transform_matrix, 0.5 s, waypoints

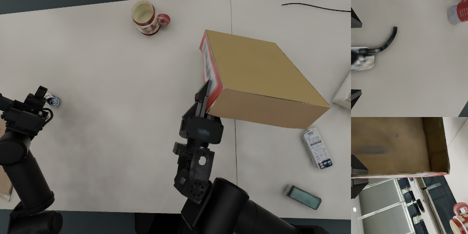R 496 -217 295, 95 -22 -22, 28 91 31, 7. L 499 424 71, 34 51 -79, 84 -55 0, 84. Camera 447 -197 739, -3 13 -99, -2 -99 -13
right matrix: -0.132 0.282 0.950 0.496 0.359 0.907 -0.220 -0.217 -0.924 0.312 -0.221 0.295; gripper: 0.007
left matrix: 0.433 0.835 0.339 0.499 0.660 -0.550 0.511 0.424 0.613 0.002 -0.790 0.071; gripper: 0.084

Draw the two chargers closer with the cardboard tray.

right matrix: -0.254 0.097 0.962 0.501 0.572 0.818 0.069 -0.188 -0.780 0.567 -0.264 0.363; gripper: 0.000
left matrix: 0.433 0.835 0.339 0.498 0.661 -0.550 0.511 0.424 0.613 0.003 -0.790 0.071; gripper: 0.085
